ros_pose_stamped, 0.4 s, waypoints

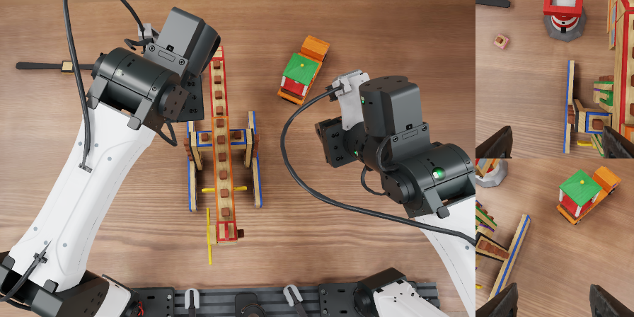R 289 -150 265, 60 21 -77, 32 -95 0, 49. L 327 124 291, 43 11 -90, 8 -99 -8, 61. Camera 27 25 885, 31 -2 -95, -3 -100 1
right_pose: {position: {x: 0.2885, y: -0.1496, z: 0.2653}, orientation: {x: -0.928, y: -0.154, z: -0.334, w: 0.057}}
right_gripper: {position: 0.0485}
left_pose: {position: {x: 0.3270, y: 0.1244, z: 0.2910}, orientation: {x: -0.974, y: -0.031, z: -0.221, w: 0.050}}
left_gripper: {position: 0.0607}

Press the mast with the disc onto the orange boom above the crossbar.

right_pose: {position: {x: 0.2885, y: -0.1496, z: 0.2650}, orientation: {x: -0.928, y: -0.154, z: -0.334, w: 0.057}}
right_gripper: {position: 0.0494}
left_pose: {position: {x: 0.4085, y: 0.2034, z: 0.2038}, orientation: {x: -0.939, y: -0.230, z: -0.225, w: 0.121}}
left_gripper: {position: 0.0611}
